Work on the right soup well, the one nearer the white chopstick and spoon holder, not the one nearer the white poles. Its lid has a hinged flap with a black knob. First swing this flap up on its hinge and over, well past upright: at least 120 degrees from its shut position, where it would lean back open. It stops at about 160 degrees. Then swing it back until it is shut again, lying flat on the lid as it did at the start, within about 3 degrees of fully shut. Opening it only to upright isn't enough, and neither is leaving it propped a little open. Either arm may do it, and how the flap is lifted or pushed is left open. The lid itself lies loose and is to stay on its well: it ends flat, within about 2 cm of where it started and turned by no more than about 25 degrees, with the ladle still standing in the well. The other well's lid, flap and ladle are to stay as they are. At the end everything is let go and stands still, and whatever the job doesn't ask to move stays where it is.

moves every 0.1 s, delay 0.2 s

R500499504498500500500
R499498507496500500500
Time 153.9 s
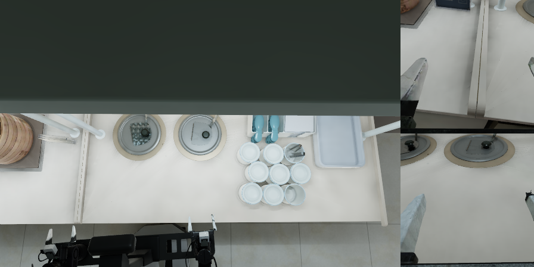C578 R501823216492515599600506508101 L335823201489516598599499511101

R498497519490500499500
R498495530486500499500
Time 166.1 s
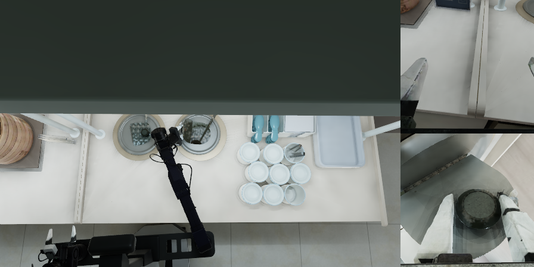C578 R477846328556551566471438573044 L335823201489516598599499511101

R493515501495496495500
R495513501495497496500
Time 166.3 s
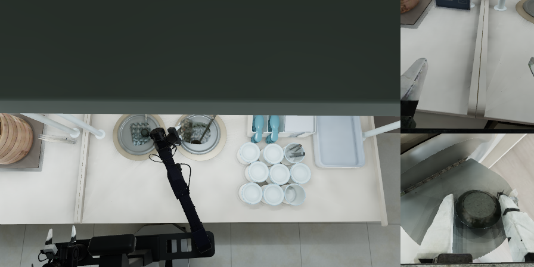C578 R476847328556550566465442574044 L335823201489516598599499511101

R496513501495497496500
R497512500496497497500
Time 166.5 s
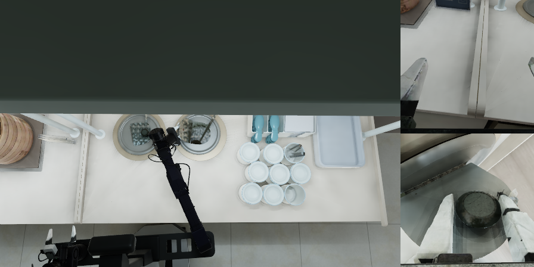C578 R475848328556550566463444574044 L335823201489516598599499511101

R498510499498499499500
R500504499
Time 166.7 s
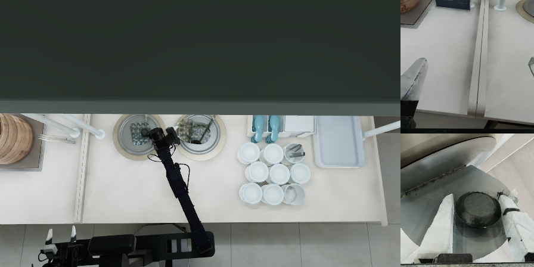C578 R474849328557550566461446574044 L335823201489516598599499511101

R500499500
hold
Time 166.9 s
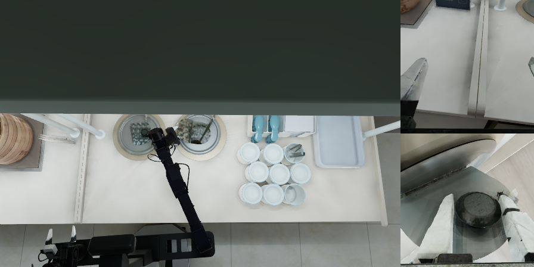C578 R474849328557550566460447574044 L335823201489516598599499511101

hold
R500503500
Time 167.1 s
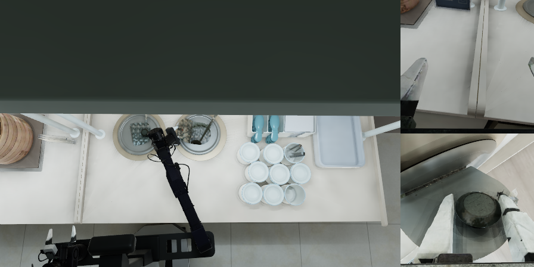C578 R474849328557550565460448575044 L335823201489516598599499511101

hold
hold
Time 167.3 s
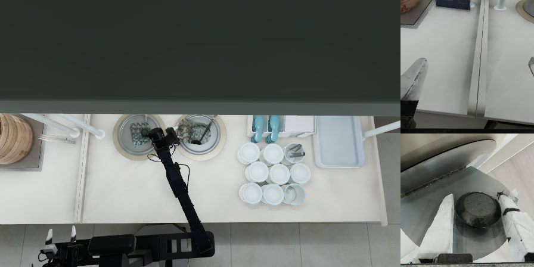C578 R474849328557550565460448575044 L335823201489516598599499511101

hold
hold
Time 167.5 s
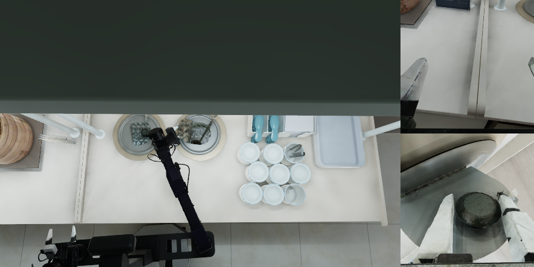C578 R474849328557550565460447575044 L335823201489516598599499511101

R500499500500499503490
R501496500500500505490
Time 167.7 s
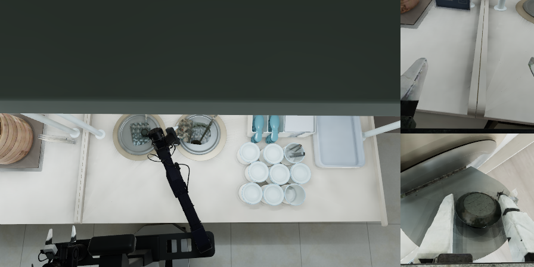C578 R474849328557550565460447575044 L335823201489516598599499511101

R505489499502501512490
R508483499504502518490
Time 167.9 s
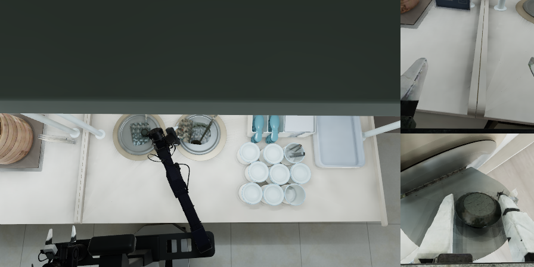C578 R474849328555552565462446575044 L335823201489516598599499511101

R512482498505502521490
R514481499506503520490
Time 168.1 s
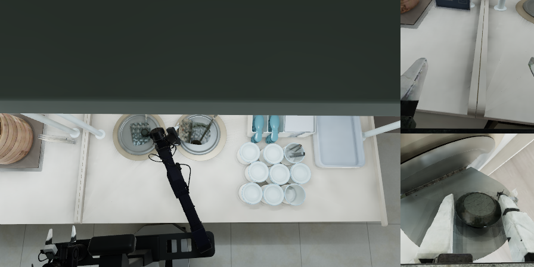C578 R475847328549557566469441574044 L335823201489516598599499511101

R515481498505503520490
R516482499505502520490
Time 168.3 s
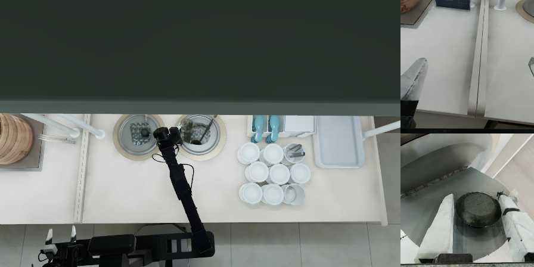C578 R477846328542562567479435573044 L335823201489516598599499511101

R517485499505501521490
R517486499505501521490
